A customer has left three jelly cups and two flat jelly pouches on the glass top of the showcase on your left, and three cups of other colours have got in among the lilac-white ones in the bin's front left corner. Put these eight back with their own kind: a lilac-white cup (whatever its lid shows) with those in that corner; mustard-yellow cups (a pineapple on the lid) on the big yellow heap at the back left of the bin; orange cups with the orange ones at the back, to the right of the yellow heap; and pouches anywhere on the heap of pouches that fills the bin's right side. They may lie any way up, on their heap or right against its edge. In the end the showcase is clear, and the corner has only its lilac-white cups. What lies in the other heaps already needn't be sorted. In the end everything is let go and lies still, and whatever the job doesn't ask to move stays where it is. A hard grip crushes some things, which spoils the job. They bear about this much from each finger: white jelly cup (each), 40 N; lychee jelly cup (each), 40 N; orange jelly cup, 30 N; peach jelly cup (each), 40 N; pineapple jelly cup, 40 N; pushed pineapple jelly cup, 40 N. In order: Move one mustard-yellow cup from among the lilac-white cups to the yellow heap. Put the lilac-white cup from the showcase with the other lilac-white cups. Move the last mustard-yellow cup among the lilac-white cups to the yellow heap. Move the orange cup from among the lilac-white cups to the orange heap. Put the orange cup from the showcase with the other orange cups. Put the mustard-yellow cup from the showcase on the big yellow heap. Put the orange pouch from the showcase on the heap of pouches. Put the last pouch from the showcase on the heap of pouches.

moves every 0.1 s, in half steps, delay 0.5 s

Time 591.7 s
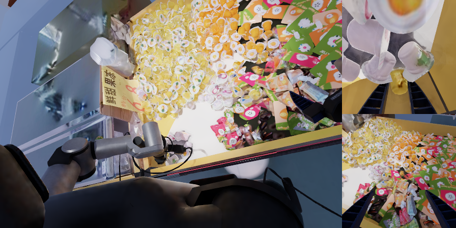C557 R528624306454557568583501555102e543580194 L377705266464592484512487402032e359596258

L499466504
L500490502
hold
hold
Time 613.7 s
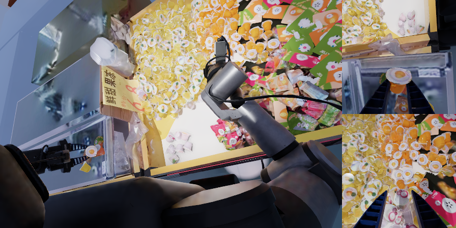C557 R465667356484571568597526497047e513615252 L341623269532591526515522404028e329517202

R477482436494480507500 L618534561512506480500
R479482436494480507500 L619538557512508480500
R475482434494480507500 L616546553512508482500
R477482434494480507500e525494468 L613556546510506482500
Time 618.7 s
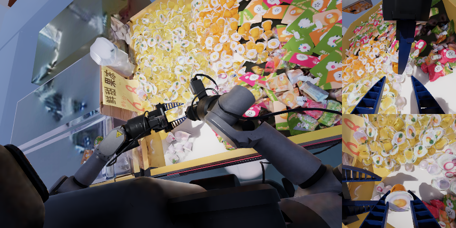C557 R436664312439571534578549539034e524613240 L428660309577550539517544412049e342605228

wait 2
R513504533502508498500 L481482492496502507518
R525510565505516495500 L462462484493506513518
R536514593508522491500 L441442480492510521511
R536516601508526491500 L430434475489512524500
R541522609508528489500 L419422475490514529500
R539528608508528489500 L414416472488514530500
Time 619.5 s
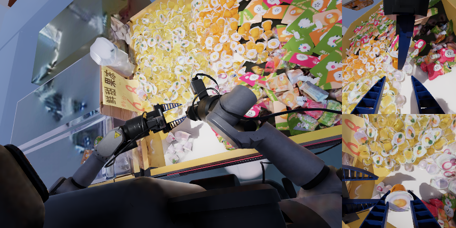C557 R437663312439571535579548539034e525613240 L427659308577551539517543411052e340603227

R539536608508528489500 L408414471487514532500
R538542604506526491500 L406418468485514532500
R535548597506526491500 L403424466485514532500e479426502
R535552597508526489500e441498549 L399430463485514532500e484432497
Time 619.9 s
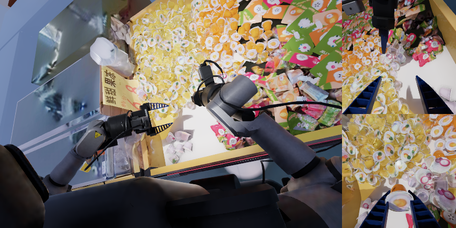C557 R446667330451573548587541527034e520614245 L415648303571565528504536407066e330589229

R526554581506524491500 L396438458488514530500
R522550570504522493500 L392446457490514531500
R508550551503512496500 L391458453492514527500
R500552537e473476554 L390464451495514525500
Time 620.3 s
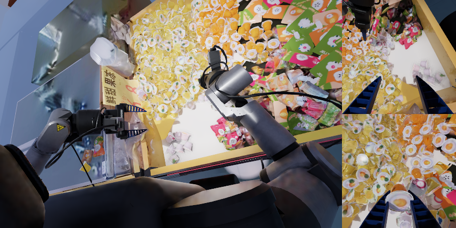C557 R455675352467573560594533511034e511615253 L396632295557581512488523404066e322570230

R497558524e475472552 L387476444493512525500e495422448
R498558520 L388484440493510525500e499422445
R495548513 L386492438493510525500
R490538508 L389496434493512523500
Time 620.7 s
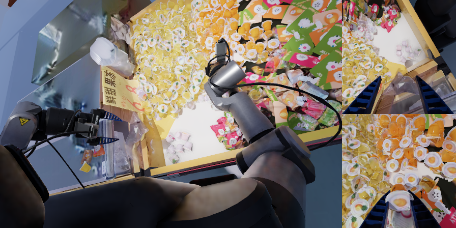C557 R461685368482571568596527497034e500614262 L375621285539592499473510404066e320557227

R492518507500500498518 L391502434493510523500
R494506501498500498518 L391502434493510523500
R492500498500500500512 L404502441492508521500
R494500499 L415500448492506519500
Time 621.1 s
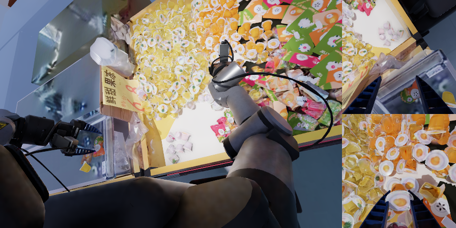C557 R462696373483571568596527496034e494609272 L352616273521597492462500407066e319543217

R495502497 L433500459495506513500
R495502497 L444500466498504512500
R494500499 L469502481498502508500
R494500499 L489502492
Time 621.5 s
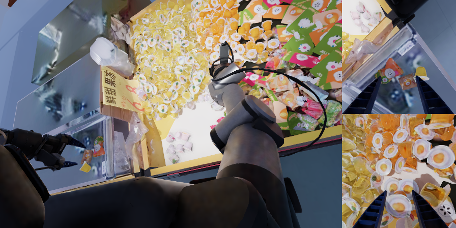C557 R461699374484571568596526496049e489605277 L333616262507599487455492411066e321532208

R495502497
R495502497
R495500497
R494500499
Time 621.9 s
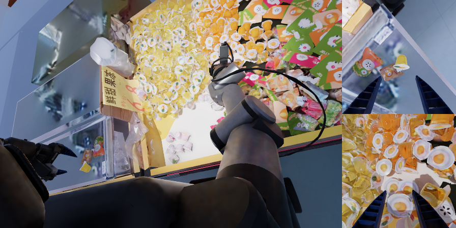C557 R461699374484571568597526496051e489605277 L318616253495599484452483414066e324525203

R496502499
hold
R494500499
R494500499
R494500499
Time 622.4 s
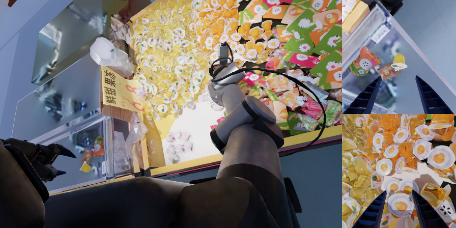C557 R461699374484571568597526496051e489605277 L318616253494598483452483414066e324525203

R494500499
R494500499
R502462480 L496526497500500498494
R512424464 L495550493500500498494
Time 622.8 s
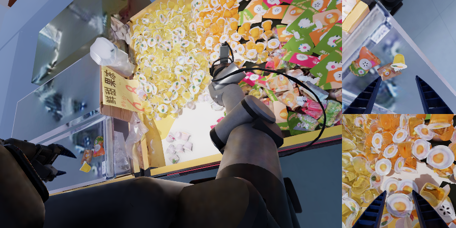C557 R461699374484571568596526495051e490606276 L318616253494598483452483414066e324525203

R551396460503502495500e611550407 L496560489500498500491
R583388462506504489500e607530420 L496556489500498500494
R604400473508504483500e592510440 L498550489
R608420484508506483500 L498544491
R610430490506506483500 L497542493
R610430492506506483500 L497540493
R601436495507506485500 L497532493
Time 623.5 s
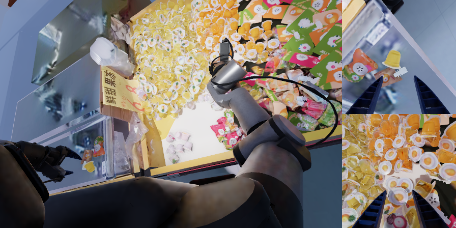C557 R467687369487572568597523494051e502612265 L317625252495599484452483414058e323527204

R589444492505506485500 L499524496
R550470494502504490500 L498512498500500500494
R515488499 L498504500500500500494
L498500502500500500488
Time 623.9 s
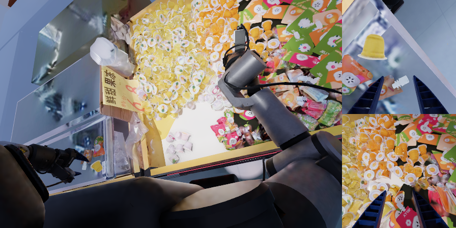C557 R489670366498570571599512491051e518612256 L316634250495599484452483414057e322531205

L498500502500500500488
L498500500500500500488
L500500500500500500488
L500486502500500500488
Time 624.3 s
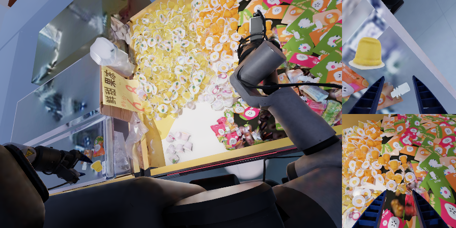C557 R503661365506568573599505487051e526609253 L316638249495598483452483414053e321533206

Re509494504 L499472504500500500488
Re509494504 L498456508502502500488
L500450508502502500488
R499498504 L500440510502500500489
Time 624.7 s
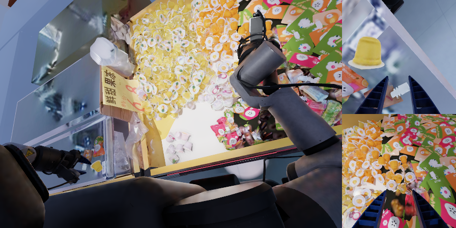C557 R503661365506568573599505487051e526609253 L316639249495598483452483414039e321533206

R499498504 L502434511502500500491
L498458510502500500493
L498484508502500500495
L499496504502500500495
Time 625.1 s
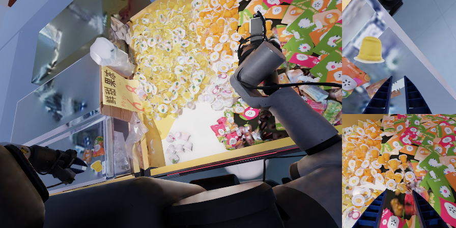C557 R503662364506568573599504487051e527609254 L316633249495598483452483414020e322530205

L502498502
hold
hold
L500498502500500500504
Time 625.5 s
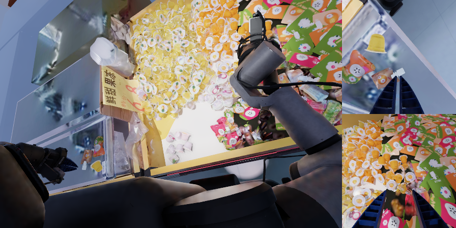C557 R503661365506568573599504488051e527609254 L316624250495598483452483414004e324526203

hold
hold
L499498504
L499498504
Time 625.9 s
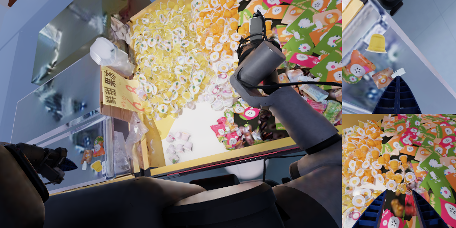C557 R503661365506568573599504488051e527609254 L316624250495599484452483414000e324526203

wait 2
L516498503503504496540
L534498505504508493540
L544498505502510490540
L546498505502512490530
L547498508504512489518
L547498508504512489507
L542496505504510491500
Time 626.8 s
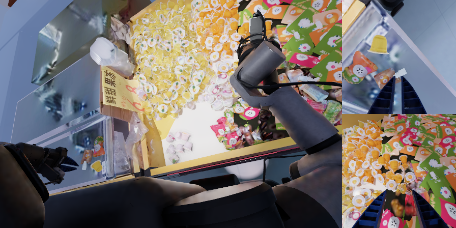C557 R503661365506568573599504488051e527609254 L317624251496599484451484414011e324525203

L542498505504510491500
L524498503501506494500
L508500502
hold
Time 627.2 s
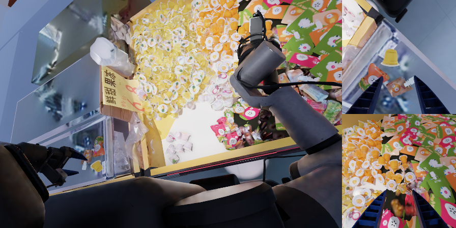C557 R503661365506568573599504488051e527609254 L328623252503599487443491418060e324525203

hold
hold
L501520496502500500494
L502542492502500500494
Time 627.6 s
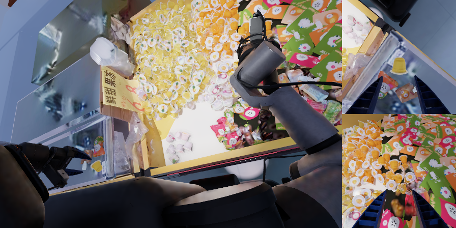C557 R503661365506568573599504488051e527609254 L334623253507599488438495421060e324525202

L505552485498500500492
L506548489498500500495
L506544491
L504542489
L504534491
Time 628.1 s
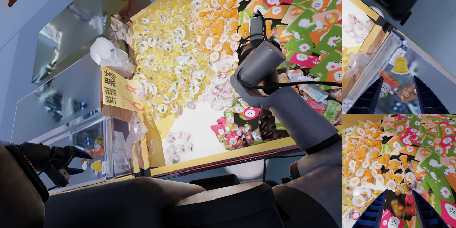C557 R503661365506568573599504488051e527609254 L334625253507599490438496421057e324525203

L504528491
L501516494498500500494
L501506494498500500494
L500502498500500500488
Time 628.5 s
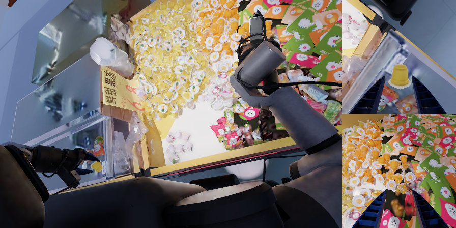C557 R503661365506568573599504488051e527609254 L335634252507599489438496421051e322529205

L500500498500500500488
L498500498500500500488
L498502498500500500488
L498488498500500500488
